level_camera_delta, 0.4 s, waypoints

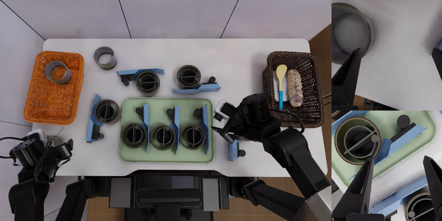R 168 674 102, -45 84 29, 57 2 82, 53. L -387 745 25, -19 86 47, 93 0 37, 79. Camera 847, -1 98 20, 100 1 0

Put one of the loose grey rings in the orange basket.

R522490497501506498505 L456504497498479499508
